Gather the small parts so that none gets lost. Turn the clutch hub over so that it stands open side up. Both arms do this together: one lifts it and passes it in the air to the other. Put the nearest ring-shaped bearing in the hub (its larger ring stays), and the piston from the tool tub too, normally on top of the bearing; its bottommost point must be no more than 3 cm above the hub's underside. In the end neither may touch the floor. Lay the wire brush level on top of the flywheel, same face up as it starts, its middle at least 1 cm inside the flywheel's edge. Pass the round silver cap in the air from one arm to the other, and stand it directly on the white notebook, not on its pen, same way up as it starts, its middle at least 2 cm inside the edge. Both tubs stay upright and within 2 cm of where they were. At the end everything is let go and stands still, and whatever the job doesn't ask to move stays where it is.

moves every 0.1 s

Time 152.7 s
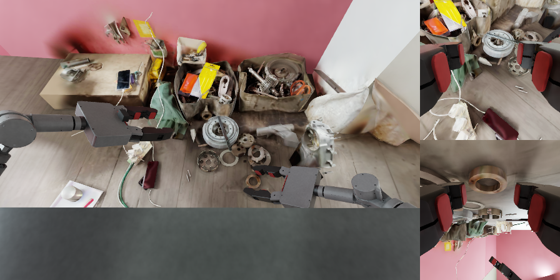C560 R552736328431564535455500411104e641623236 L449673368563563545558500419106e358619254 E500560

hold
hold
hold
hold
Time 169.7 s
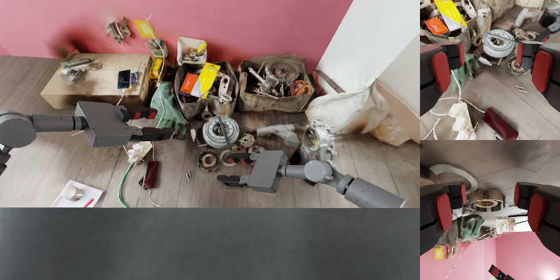C560 R521733342432567530456496410106e625625255 L449673368563563545558500419106e358619254 E500560

hold
hold
hold
hold
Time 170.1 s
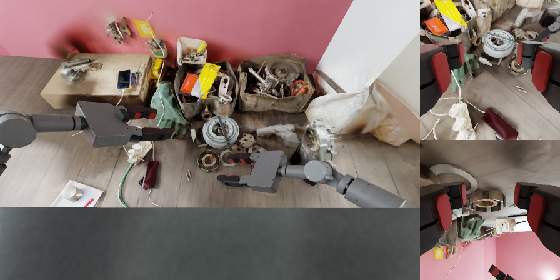C560 R521733342432567530456496410105e625625255 L449673368563563545558500419106e358619254 E500560

hold
hold
hold
hold
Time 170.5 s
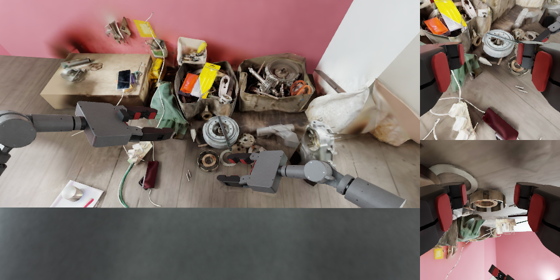C560 R521733342432567530456496410105e625625255 L449673368563563545558500419106e358619254 E500560

hold
hold
hold
hold
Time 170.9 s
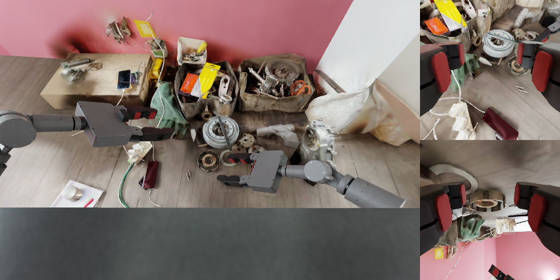C560 R521733342432567530456496410106e625625255 L449673368563563545558500419106e358619254 E500560

hold
hold
hold
hold
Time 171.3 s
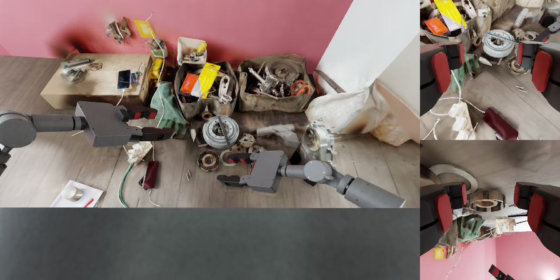C560 R521733342432567530456496410105e625625255 L449673368563563545558500419106e358619254 E500560

hold
hold
hold
hold
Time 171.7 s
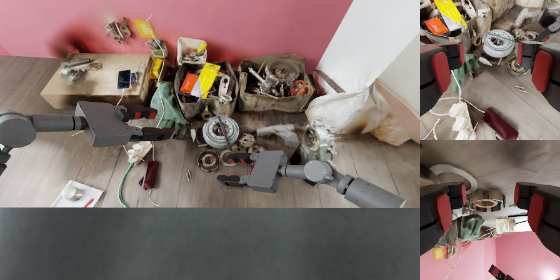C560 R521733342432567530456496410106e625625255 L449673368563563545558500419106e358619254 E500560

hold
hold
hold
hold
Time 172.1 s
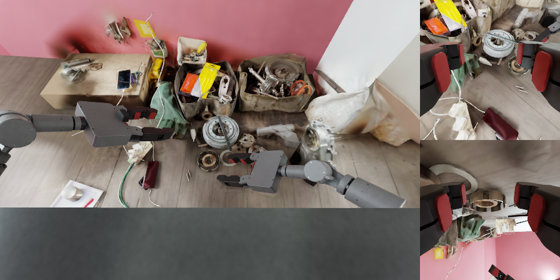C560 R521733342432567530456496410105e625625255 L449673368563563545558500419106e358619254 E500560

hold
hold
hold
hold
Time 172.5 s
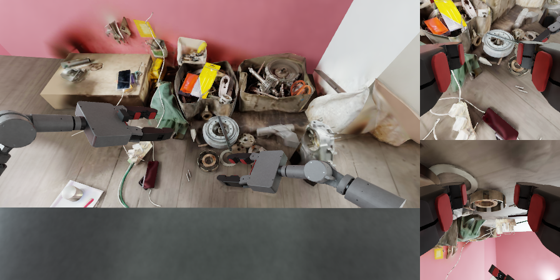C560 R521733342432567530456496410105e625625255 L449673368563563545558500419106e358619254 E500560

hold
hold
hold
hold
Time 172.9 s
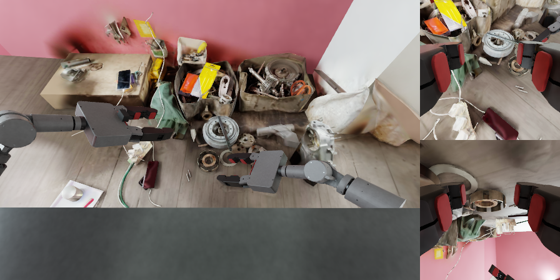C560 R521733342432567530456496410106e625625255 L449673368563563545558500419106e358619254 E500560

hold
hold
hold
hold
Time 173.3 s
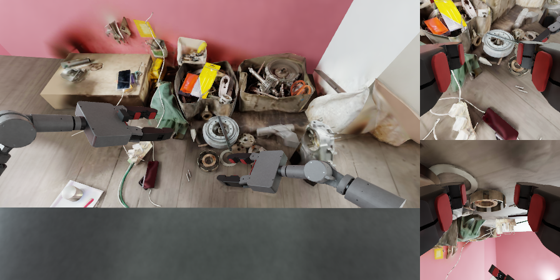C560 R521733342432567530456496410106e625625255 L449673368563563545558500419106e358619254 E500560

hold
hold
hold
hold
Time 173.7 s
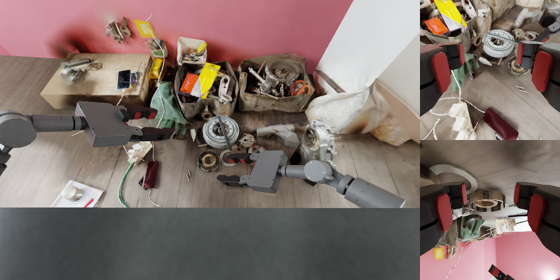C560 R521733342432567530456496410105e625625255 L449673368563563545558500419106e358619254 E500560

hold
hold
hold
hold
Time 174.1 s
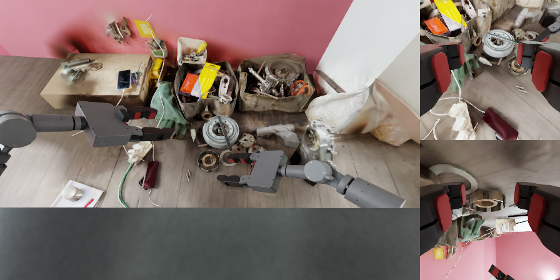C560 R521733342432567530456496410105e625625255 L449673368563563545558500419106e358619254 E500560

hold
hold
hold
hold
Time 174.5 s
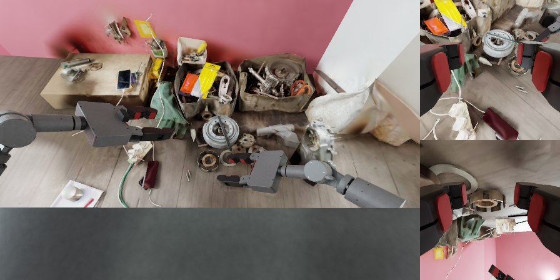C560 R521733342432567530456496410105e625625255 L449673368563563545558500419106e358619254 E500560

hold
hold
hold
hold
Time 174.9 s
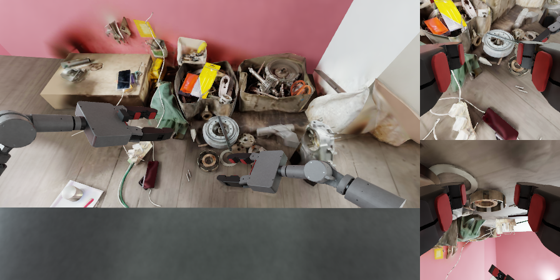C560 R521733342432567530456496410106e625625255 L449673368563563545558500419106e358619254 E500560

hold
hold
hold
hold
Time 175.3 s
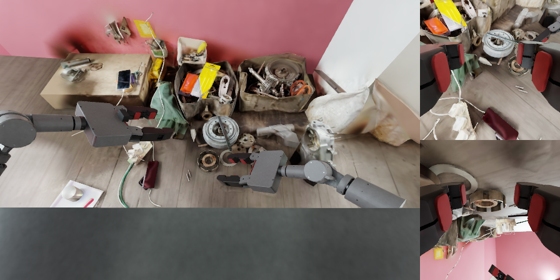C560 R521733342432567530456496410106e625625255 L449673368563563545558500419106e358619254 E500560

hold
hold
hold
hold
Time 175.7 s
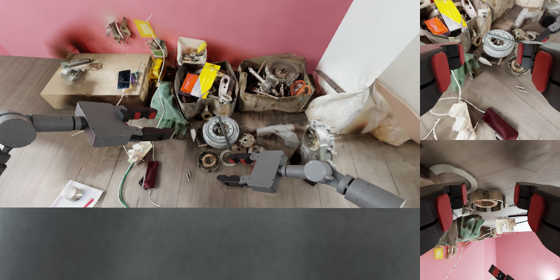C560 R521733342432567530456496410105e625625255 L449673368563563545558500419106e358619254 E500560

hold
hold
hold
R500503502498501500500
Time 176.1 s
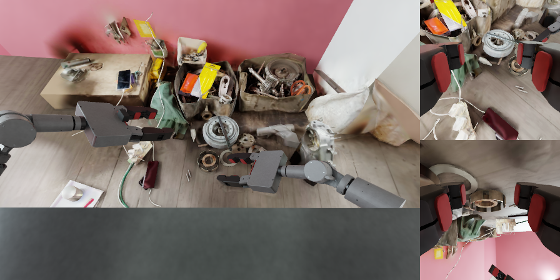C560 R521733342432567530456496410106e625625255 L449673368563563545558500419106e358619254 E500560

R500505504
R500506504
R500505504
R499502502
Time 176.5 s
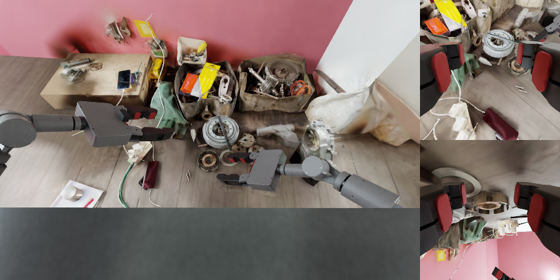C560 R521735344432567530454494411105e623625258 L449673368563563545558500419106e358619254 E500560

hold
R500501500
hold
R501500498
